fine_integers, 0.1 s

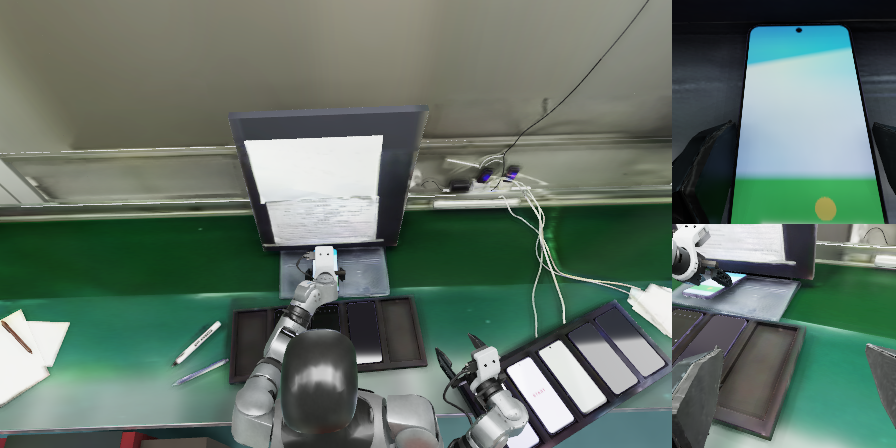R 168 -276 171, 88 39 -26, 39 -92 -7, 80. L 425 20 41, 68 3 -73, 2 -100 -2, 76. Camera -113 -19 1086, 56 1 -83, -1 -100 -2
16769,-27565,17148,-22474,-3927,-17041,7980,42513,2049,4094,-29008,-206,-11409,7554

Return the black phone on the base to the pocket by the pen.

16769,-27569,17152,-22478,-3931,-17043,7980,41498,1776,4648,-29117,-243,-11445,3447
